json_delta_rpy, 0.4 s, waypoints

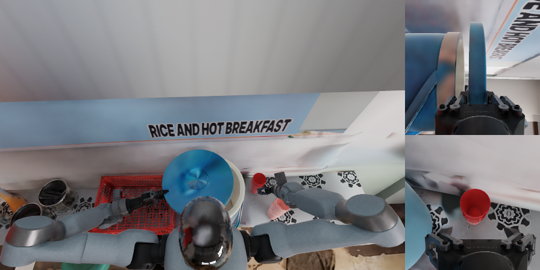R 324 -355 204, 45 8 -89, 19 -98 1, 100. L 250 151 401, 27 -96 5, 2 6 100, 32. Camera -120 9 1395, 56 -2 -83, -5 -100 -1

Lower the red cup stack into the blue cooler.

{"right": {"grip": 1.00}, "left": {"position": {"x": -62.4, "y": 104.6, "z": 3.0}, "rotation": {"roll": 2.2, "pitch": -0.3, "yaw": 26.4}, "grip": 0.16}}
